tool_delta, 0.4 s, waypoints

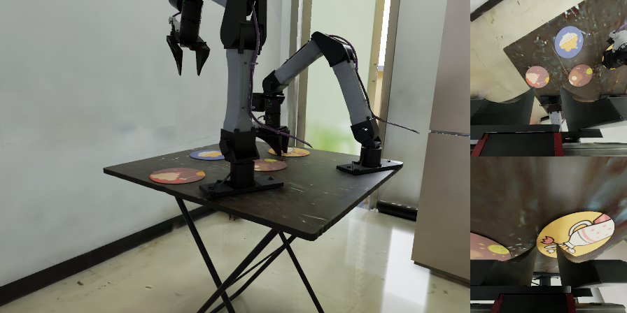R 174 274 1237, 3 100 4, 56 -5 82, 43. L -141 -13 1063, -19 90 39, 89 -1 45, 56. Camera 289, 0 23 97, 100 -1 0

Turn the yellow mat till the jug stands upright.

R501507527501488570496 L500500500500500500501
